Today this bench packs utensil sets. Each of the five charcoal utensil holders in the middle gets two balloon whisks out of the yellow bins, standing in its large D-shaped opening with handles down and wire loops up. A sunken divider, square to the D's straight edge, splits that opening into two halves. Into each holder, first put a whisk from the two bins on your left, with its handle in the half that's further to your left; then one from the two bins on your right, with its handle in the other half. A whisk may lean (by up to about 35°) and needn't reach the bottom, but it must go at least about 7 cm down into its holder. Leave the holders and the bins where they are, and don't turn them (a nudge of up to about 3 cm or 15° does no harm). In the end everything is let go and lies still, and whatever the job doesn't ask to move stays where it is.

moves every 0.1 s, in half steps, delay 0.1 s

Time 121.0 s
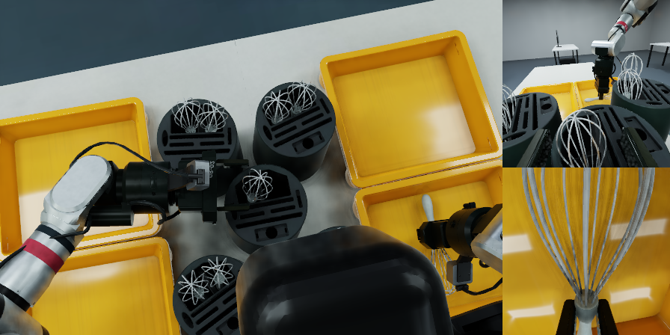C576 R602767279488599510401489491014e643664234 L506709295600508501501501400062e418680239

R502470500 L489472502
R500470502 L489472502
R500470502 L489472502
R502482500 L493484503
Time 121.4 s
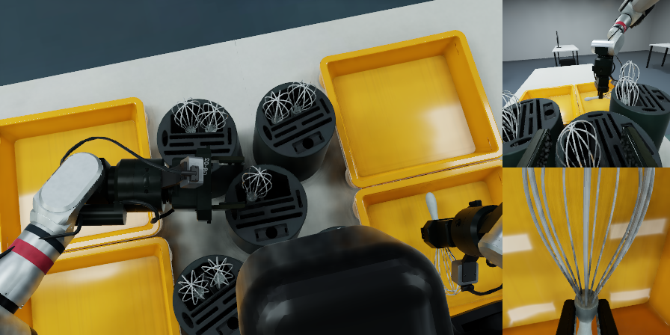C576 R602761279488599510401489491014e644659234 L504704295600508501501501400062e416677238

R502496500 L496496501
hold
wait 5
L437520509498492510500e482488478
L296558508492476527500e449458434
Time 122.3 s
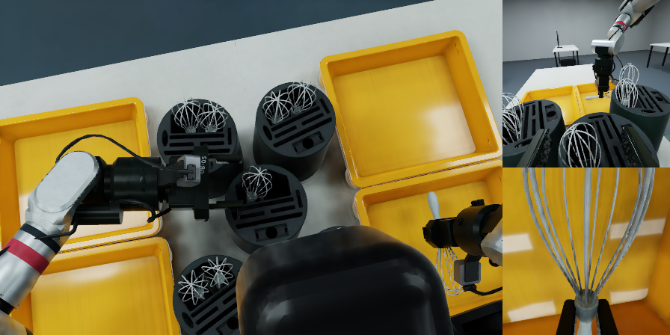C576 R603759279489599510401489491014e645657234 L501703296600509502502502400062e414675236

L191572484485466544500e430428406
L302542479488478528500e457450440
L386514476494488517500e479468465
L444504482496496507500e490484481
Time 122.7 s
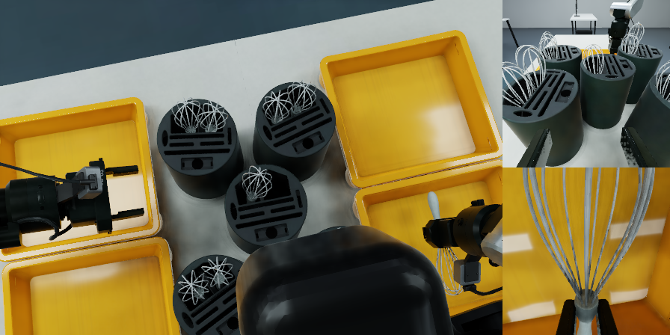C576 R603759279489599510401489491014e645657234 L457712293594530517519497402062e405665224

L472504496497496505500
hold
hold
hold
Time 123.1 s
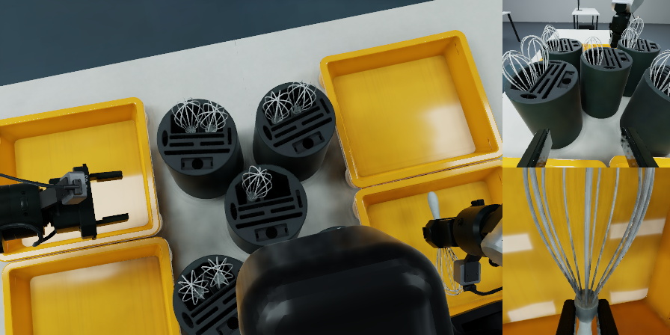C576 R603759279489599510401489491014e645657235 L453713292593533518521496402062e404664223

hold
R498492508500504500490e500498502
R494474527499516504490e501494506
R488448555502528509490e502488511
R482424576503538513490e503482515
R472402582502544519490e503478517
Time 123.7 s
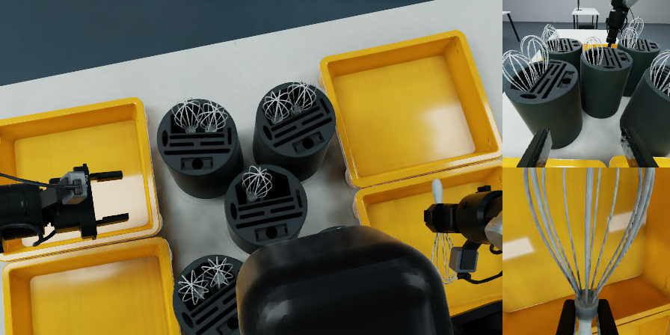C576 R601752287485598512402484508014e645656236 L453713292593533518521496402062e404663223

R463384580501544523490e503474517
R456372572501540527490e503474515
R453370558499536526490e501474515
R452376541497530524490e501474513
